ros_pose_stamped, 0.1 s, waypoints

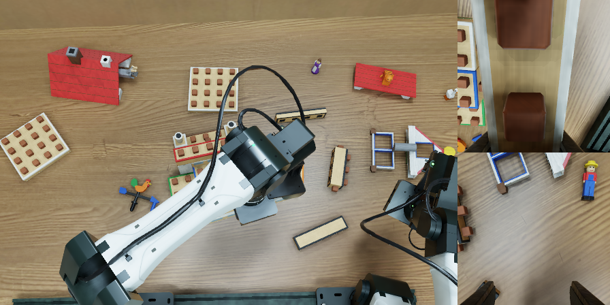R 187 -317 174, 37 -21 -91, -48 -88 0, 46. L 191 -5 195, -1 0 -100, -96 -28 0, 31. Camera 34 36 906, 34 -1 -94, -3 -100 0
right_pose: {position: {x: 0.1875, y: -0.3170, z: 0.1741}, orientation: {x: 0.945, y: -0.243, z: 0.210, w: 0.056}}
right_gripper: {position: 0.0457}
left_pose: {position: {x: 0.1910, y: -0.0048, z: 0.1945}, orientation: {x: 0.799, y: -0.601, z: -0.003, w: 0.000}}
left_gripper: {position: 0.0311}

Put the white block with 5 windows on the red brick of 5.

right_pose: {position: {x: 0.2216, y: -0.2917, z: 0.1884}, orientation: {x: 0.946, y: -0.195, z: 0.252, w: 0.056}}
right_gripper: {position: 0.0453}
left_pose: {position: {x: 0.2603, y: 0.0407, z: 0.2270}, orientation: {x: 0.800, y: -0.600, z: -0.001, w: 0.001}}
left_gripper: {position: 0.0000}
